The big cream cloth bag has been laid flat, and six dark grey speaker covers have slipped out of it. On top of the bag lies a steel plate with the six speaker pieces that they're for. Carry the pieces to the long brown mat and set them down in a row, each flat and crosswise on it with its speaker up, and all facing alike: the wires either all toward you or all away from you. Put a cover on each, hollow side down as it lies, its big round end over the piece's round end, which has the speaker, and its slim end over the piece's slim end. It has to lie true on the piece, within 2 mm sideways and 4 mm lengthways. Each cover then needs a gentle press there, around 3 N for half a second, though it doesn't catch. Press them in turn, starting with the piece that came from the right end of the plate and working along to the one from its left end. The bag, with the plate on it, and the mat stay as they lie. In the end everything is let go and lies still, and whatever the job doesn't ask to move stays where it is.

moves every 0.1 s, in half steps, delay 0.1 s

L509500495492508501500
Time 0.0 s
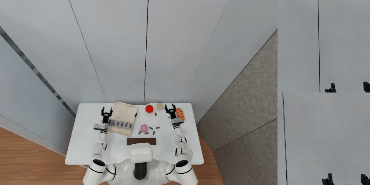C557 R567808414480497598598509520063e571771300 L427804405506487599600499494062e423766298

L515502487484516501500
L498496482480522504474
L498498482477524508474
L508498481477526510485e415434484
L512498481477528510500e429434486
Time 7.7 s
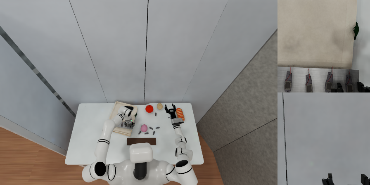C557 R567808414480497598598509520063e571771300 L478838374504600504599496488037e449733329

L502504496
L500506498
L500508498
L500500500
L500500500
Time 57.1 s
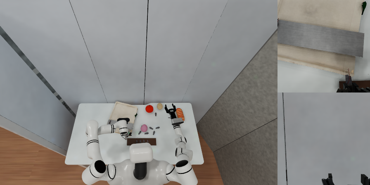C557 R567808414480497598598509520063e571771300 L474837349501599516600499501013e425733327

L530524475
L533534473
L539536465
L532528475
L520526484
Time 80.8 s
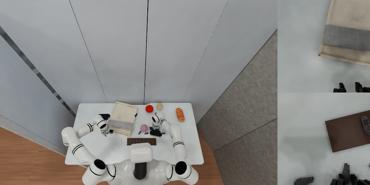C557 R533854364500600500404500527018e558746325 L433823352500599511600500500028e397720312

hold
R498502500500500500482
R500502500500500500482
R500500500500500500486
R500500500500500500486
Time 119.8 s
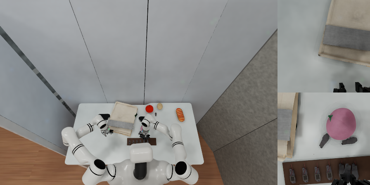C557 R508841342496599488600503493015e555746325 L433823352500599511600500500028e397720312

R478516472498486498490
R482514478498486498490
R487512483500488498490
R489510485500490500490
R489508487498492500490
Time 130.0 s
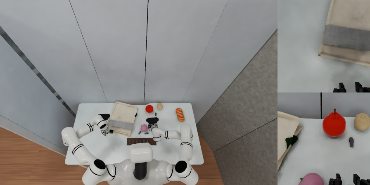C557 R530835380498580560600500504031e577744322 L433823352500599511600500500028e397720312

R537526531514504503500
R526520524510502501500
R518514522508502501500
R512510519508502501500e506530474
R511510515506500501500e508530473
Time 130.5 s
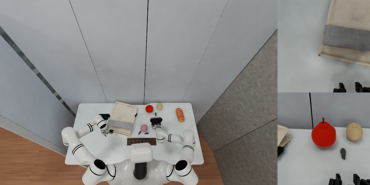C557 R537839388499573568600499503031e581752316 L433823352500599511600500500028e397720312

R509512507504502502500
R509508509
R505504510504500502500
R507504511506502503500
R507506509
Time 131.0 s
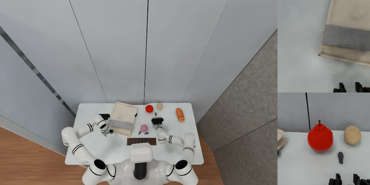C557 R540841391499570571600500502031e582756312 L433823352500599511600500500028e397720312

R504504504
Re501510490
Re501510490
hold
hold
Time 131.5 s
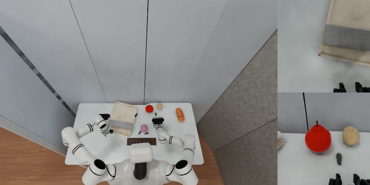C557 R541842391499570572600500501031e582758311 L433823352500599511600500500028e397720312

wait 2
R498504520
R499510538
R499512556
R496514564
R495512558502500500500e453506514
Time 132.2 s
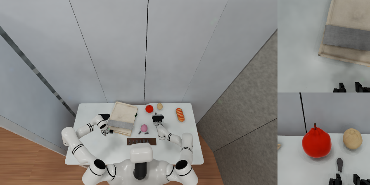C557 R541845400499570571600501501031e577758313 L433823352500599511600500500028e397720312

R494514546e453510508
R493518534
R495514530
R494510526
R494508520500502500500
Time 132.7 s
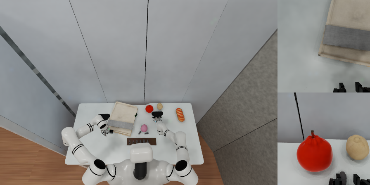C557 R541849411499570572600501501031e566759316 L433823352500599511600500500028e397720312

R495506516
R493506511
R497508506
R496510500
R498510498500500500491
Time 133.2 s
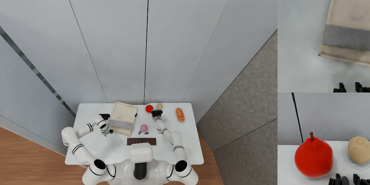C557 R541850413500570572600501500031e560759316 L433823352500599511600500500028e397720312

R498508500500500500491
R498506500500500500490
R496504500500500500495
R498502500500498500494
R498502500
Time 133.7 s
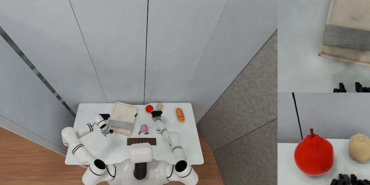C557 R540852413500570572600501500019e557760316 L433823352500599511600500500028e397720312

R502502500500500500482
R502502500500500500484
R502502500500500500486
R502502500500500500486
R502502498500502500486
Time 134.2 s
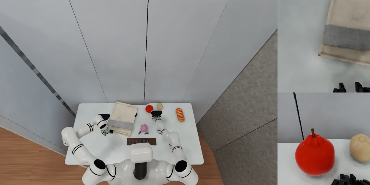C557 R540852413499569572600501501015e557760316 L433823352500599511600500500028e397720312

hold
hold
hold
hold
R499484488500490500490
R498468478500478500490
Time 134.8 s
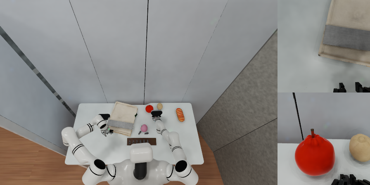C557 R538851412497570572600501503015e561760315 L433823352500599511600500500028e397720312

R508474459500476498490
R513488441500480498490
R502498436500482500490
R502498436500482500490
R500498432500480500490
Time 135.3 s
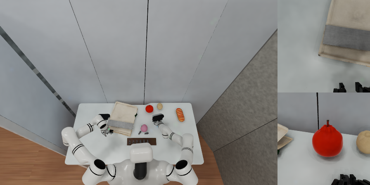C557 R537848398483570570597501523015e582758310 L433823352500599511600500500028e397720312

R500500436500482500490e551512450
R498500436500480498490e547512448
R494500427500480502490
R494498433500482502490
R498500436500482500490
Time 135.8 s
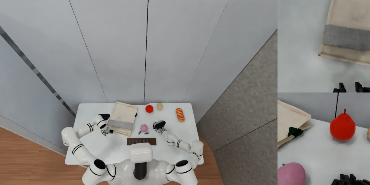C557 R536848381471569566592501540015e594760299 L433823352500599511600500500028e397720312

R495498441500482500490
R496500449500484500490
R498498460500488500490
R498498474500492500490
R498506482500492500490
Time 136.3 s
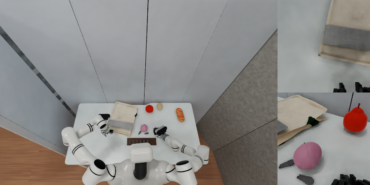C557 R535847370463569562586501550015e600759292 L433823352500599511600500500028e397720312

R497512484500492500490
R499514486500492500490
R497510488500492500490
R497508490500494500490
R497508490500494500490
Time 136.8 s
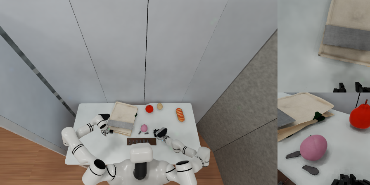C557 R534850366460569559583501556015e600759290 L433823352500599511600500500028e397720312

R497508492
R498506496
R498504498
hold
R498502500
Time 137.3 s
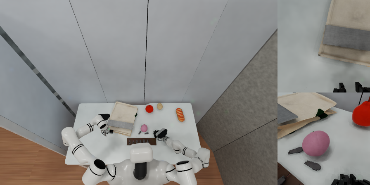C557 R534852365459570559582501557015e600760289 L433823352500599511600500500028e397720312

hold
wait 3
R498498500
R498496500
R498496500500498500514
R500498502500498500508
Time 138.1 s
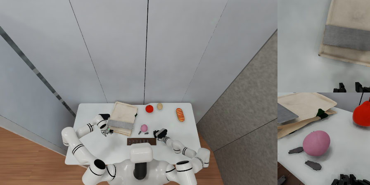C557 R534852365458570559582501557016e600760289 L433823352500599511600500500028e397720312

R500498502500500500505
hold
hold
hold
R500494500
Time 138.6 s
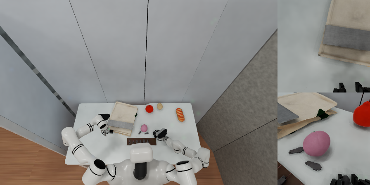C557 R534852365458570559582501557022e600759290 L433823352500599511600500500028e397720312

R500490500
R500482502496502498500
R500476504493504493500
R497478512485506487506
R499486514476510482506
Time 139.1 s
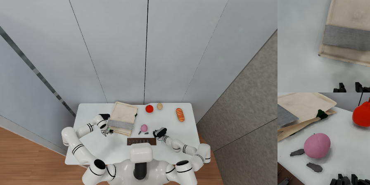C557 R534849364464576554584502554024e599752299 L433823352500599511600500500028e397720312

R494484520474510482500
R492484521476510482500e444444583
R490488519474510482500e440456563
R491496511469514485500
R489494513471514487500
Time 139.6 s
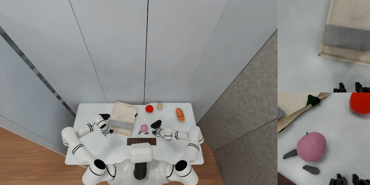C557 R534848366482593534589501545027e586739320 L433823352500599511600500500028e397720312

R488492517473512486500e431484536
R489494513471512487500e434512520
R490502501467516489500
R492502501467516489500
R486500503467516489500
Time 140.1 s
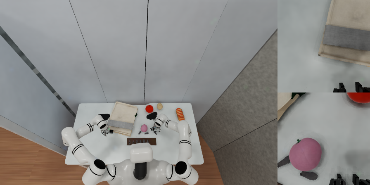C557 R533847369497600509593500536027e568736327 L433823352500599511600500500028e397720312

R486502497478558496500
R485504489492598499500
R495502493498604500500
R500500498500604500500
R500500498500604500500
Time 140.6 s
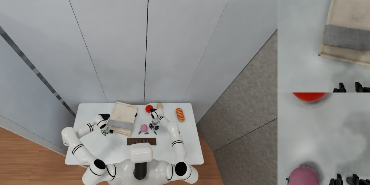C557 R532847369500600501590501456027e555739328 L433823352500599511600500500028e397720312

R500500498500602500500
R500500498500602500500
R500500498498604500500
R500500500498604500500e494510495
R498502500500604500500
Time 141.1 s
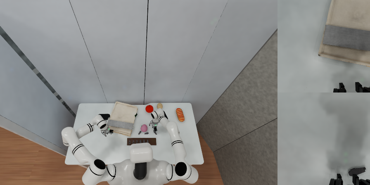C557 R532846370500600501510501400027e554740328 L433823352500599511600500500028e397720312

R501504494500604500500
R501504494498604500500
R502502498500602500500
R500500498500604500500
R500500498500556500500
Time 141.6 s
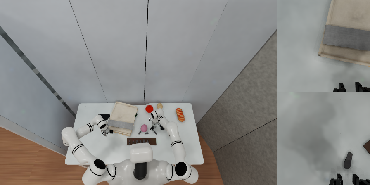C557 R531847369500600500420501439027e553741327 L433823352500599511600500500028e397720312

R502502500500510500500
hold
hold
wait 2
R505506490
R510510483500498500500
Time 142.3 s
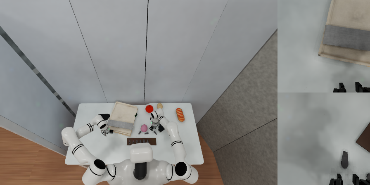C557 R531847368500600500418500443027e555741327 L433823352500599511600500500028e397720312

R514514481500494500500
R513516485
R511514487
R509512489500498500500
R507508493
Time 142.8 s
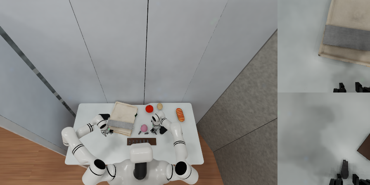C557 R534851365500600501419500441027e560742327 L433823352500599511600500500028e397720312

R504508496
R502510500
R500512500500498500495
R498510498498500500495
R498506498498500500492
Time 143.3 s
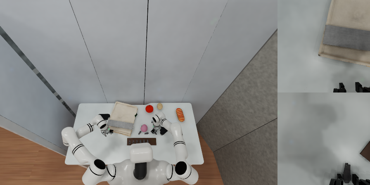C557 R535853364500600500420500440024e560743326 L433823352500599511600500500028e397720312

R498504498500500500495
R498502498500500500494
hold
R500502500500500500482
R500502500500500500484
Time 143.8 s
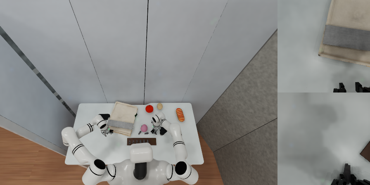C557 R534854364500600500420500440015e559744326 L433823352500599511600500500028e397720312

R500502500500500500486
R500500500500500500486
R500500500500500500486
hold
R500496500
R500492500
R502478500
R504466500
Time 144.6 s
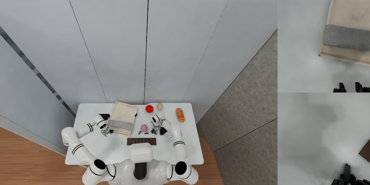C557 R534852364500600500419500441015e560743327 L433823352500599511600500500028e397720312

R504474504500452500490
R504490504502406500490
R500498502502396500490
R500500500500394500490
R502500502500396498490
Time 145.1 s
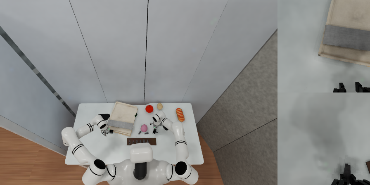C557 R534849364499600500485500401015e562740327 L433823352500599511600500500028e397720312

R502498500500398498490
R500498500500396500490
R500498502500396500490
R483494488500432500490
R464490473500466500490
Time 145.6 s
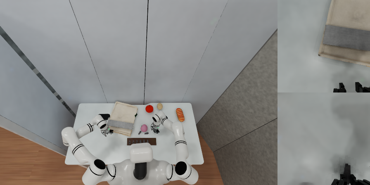C557 R533849363500600500566500425015e562740327 L433823352500599511600500500028e397720312

R449488463500466500490
R445486461502464500490e494500501
R460490474502476500490e498504498
R463494469500474500490
R455492460500468500490
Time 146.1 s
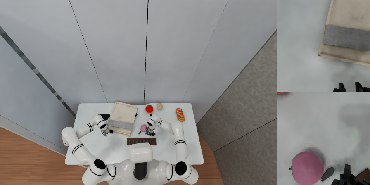C557 R523846355500600501583500445015e561739328 L433823352500599511600500500028e397720312

R459492468498474500490
R460496470500474500490
R453496464500468500490
R457496468500474500490
R458498470500476498490
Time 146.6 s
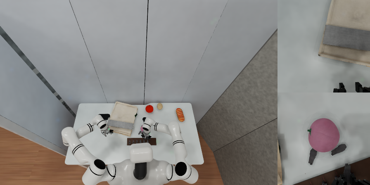C557 R511845346499600500594501467015e555739328 L433823352500599511600500500028e397720312

R453502464500468498490e466512493
R459502468500474500490e476514494
R466502471500480500490
R468502473500478500490
R464502473500478500490
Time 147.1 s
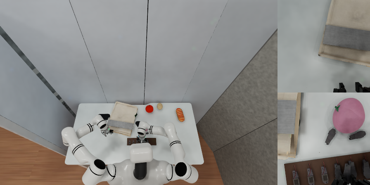C557 R502846338500600500599500488015e549741327 L433823352500599511600500500028e397720312

R472502479500482500490
R479502484500486500490
R485502489502490500490
R487502491502490500490
R485500491500490500490
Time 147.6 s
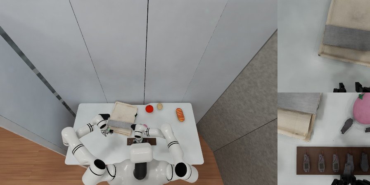C557 R497846334499600500600501500015e544741326 L433823352500599511600500500028e397720312

R485500491500492500490
R487500491500492500490
R489500493500492500490
R494500497
hold
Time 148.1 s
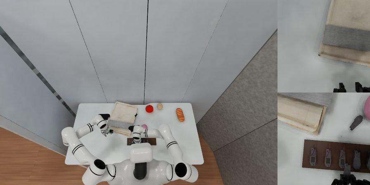C557 R494846332499600500600501506015e542742325 L433823352500599511600500500028e397720312

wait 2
R497502510
R494506520
R494510522500504500490
R494512518
R495512514
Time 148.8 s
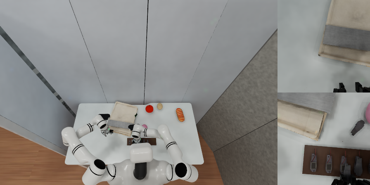C557 R493848336500600500600500506015e540742324 L433823352500599511600500500028e397720312

R495510512
R495506508
R498508504
R498510502
R500508500
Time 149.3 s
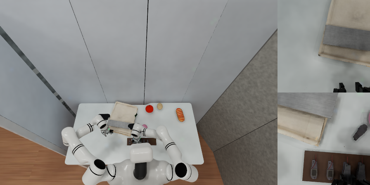C557 R492850338499600500600501505015e538744323 L433823352500599511600500500028e397720312

R500508498
R500506498
R502504500
R502504500
hold
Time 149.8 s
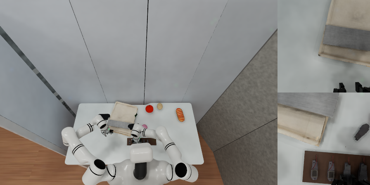C557 R492851338499600500600501505015e537745322 L433823352500599511600500500028e397720312

hold
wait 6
R500502500500500500514
R500502500500500500507
R500502500500502500505
hold
